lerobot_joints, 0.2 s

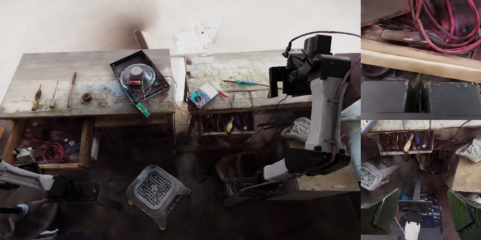R joints -10 86 110 -87 -5 -10, 279 -439 313, 47 1 -88, 3 -100 0, 87. L joints 78 115 31 10 34 62, 123 644 -100, 59 10 -80, 19 -98 2, 0. Camera -152 -49 933, 47 -2 -88, -3 -100 0
{"right_j1.pos": -10.1, "right_j2.pos": 85.8, "right_j3.pos": 109.6, "right_j4.pos": -86.5, "right_j5.pos": -5.2, "right_j6.pos": -10.1, "right_grip.pos": 100, "left_j1.pos": 77.6, "left_j2.pos": 115.5, "left_j3.pos": 31.3, "left_j4.pos": 9.8, "left_j5.pos": 33.7, "left_j6.pos": 61.7, "left_grip.pos": 0}

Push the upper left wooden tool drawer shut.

{"right_j1.pos": -10.1, "right_j2.pos": 85.8, "right_j3.pos": 109.6, "right_j4.pos": -86.5, "right_j5.pos": -5.2, "right_j6.pos": -10.1, "right_grip.pos": 100, "left_j1.pos": 72.3, "left_j2.pos": 118.4, "left_j3.pos": 31.4, "left_j4.pos": 20.7, "left_j5.pos": 41.1, "left_j6.pos": 54.6, "left_grip.pos": 0}
